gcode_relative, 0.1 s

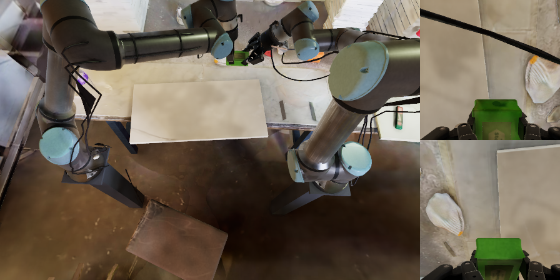R 464 -143 160, -1 64 -77, -100 -1 0, 54. L 464 -88 160, 0 -17 -99, 100 0 0, 54. Camera -311 -25 1015, 41 1 -91, 4 -100 1

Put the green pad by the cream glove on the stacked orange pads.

T1 G91 G1 X0.0 Y0.0 Z0.0 A0.0 B0.0 C0.0 S14.4
T2 G91 G1 X0.0 Y0.0 Z0.0 A0.0 B0.0 C0.0 S20.7
